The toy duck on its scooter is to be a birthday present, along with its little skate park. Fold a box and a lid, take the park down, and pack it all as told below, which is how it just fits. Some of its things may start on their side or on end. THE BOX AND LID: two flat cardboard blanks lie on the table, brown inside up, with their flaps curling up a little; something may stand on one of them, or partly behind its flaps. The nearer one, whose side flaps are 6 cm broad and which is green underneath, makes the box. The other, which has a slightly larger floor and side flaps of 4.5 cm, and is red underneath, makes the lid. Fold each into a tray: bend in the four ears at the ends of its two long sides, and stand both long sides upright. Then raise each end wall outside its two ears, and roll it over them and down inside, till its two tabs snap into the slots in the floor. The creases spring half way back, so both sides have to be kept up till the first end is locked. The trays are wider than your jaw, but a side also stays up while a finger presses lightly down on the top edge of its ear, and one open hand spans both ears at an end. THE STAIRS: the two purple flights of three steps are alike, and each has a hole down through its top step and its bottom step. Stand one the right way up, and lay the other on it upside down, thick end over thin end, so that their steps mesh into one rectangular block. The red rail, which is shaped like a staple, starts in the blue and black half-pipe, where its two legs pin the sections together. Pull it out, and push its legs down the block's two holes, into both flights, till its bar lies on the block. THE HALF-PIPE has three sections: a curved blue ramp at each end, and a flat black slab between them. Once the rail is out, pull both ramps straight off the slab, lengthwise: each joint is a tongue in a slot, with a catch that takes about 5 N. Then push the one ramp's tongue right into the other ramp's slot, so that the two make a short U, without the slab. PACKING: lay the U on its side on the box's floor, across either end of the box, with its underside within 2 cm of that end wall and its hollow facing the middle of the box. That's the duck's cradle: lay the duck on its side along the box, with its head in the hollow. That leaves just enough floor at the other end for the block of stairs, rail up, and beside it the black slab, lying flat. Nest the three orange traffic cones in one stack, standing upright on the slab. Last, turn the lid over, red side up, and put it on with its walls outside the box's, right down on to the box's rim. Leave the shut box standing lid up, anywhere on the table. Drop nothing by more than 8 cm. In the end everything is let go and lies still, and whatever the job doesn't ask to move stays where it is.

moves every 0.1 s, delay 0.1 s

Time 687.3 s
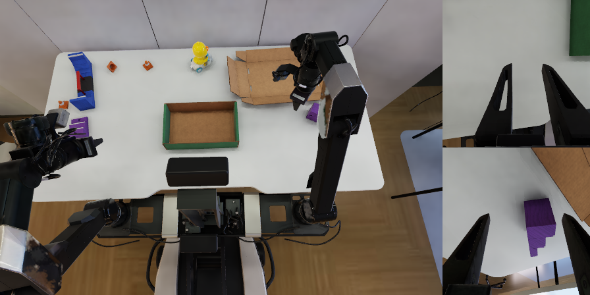C572 R566683353513599497555495584069 L408663309518580557597475504029

R514500497498496499500
R514500496498495500500
R515500497498496500500
R513500497498497500500
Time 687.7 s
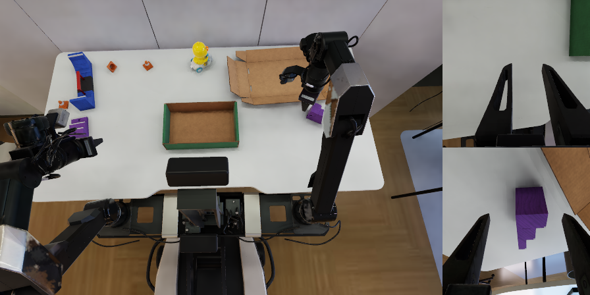C572 R571683352514599495548497588069 L408663309518580557597475504029

R510500497498497500500
R510500497499498500500
R510500498499498500500
R509500498499498499500
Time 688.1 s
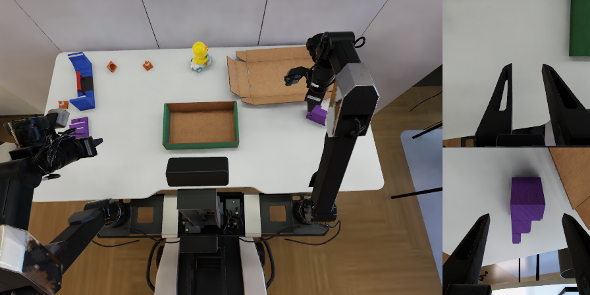C572 R575683352515599494543499590069 L408663309518580557597475504029

R508500498499498499500
R505500499
R503500498
hold
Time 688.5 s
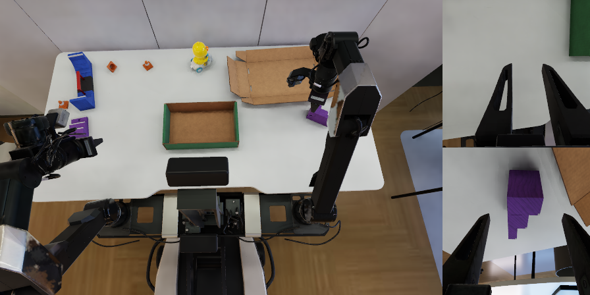C572 R577682351516599494541499591069 L408663309518580557597475504029

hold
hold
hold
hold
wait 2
